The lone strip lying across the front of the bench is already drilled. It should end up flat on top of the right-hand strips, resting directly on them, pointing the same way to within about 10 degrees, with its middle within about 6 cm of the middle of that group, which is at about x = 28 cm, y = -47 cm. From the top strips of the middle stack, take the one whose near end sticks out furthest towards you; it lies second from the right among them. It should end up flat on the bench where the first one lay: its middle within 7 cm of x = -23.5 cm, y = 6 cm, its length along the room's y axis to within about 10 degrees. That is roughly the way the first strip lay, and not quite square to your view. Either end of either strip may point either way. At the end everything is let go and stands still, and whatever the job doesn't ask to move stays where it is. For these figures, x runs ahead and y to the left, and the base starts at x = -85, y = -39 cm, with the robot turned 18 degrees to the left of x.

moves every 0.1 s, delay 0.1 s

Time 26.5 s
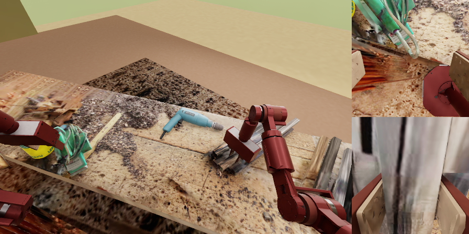C545 R571672357501600500556500417030e578615288 L398617335500596528600500499074e378611289 E500545

R500467501502500497490
R500466501502500497490
R500466500502500497490
R500481500
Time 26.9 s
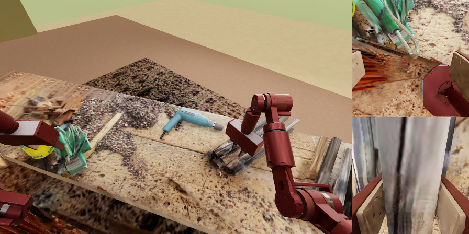C545 R571656357506600503556499417030e576612290 L398617335500596528600500499074e378611289 E500545

R500496501
hold
hold
hold
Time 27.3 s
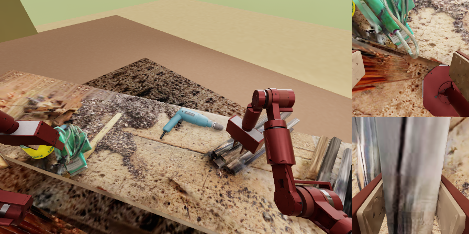C545 R571655357507600504556499417030e576612290 L398617335500596528600500499074e378611289 E500545

R500499500501498500490e501501499
R498498499502492501490e504505497
R494498497503485501490e508509495
R490498494504477500490e512514491
R486499489505470499490e514517488
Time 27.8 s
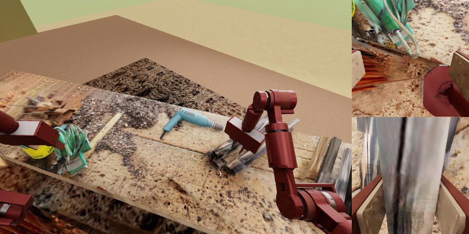C545 R569654357505600508570503429030e578615289 L398617335500596528600500499074e378611289 E500545

R481500482505465499490e517520485
R476504473505460498490e519521483
R472508463504456497490e521522481
R471511453501454496490e521520480
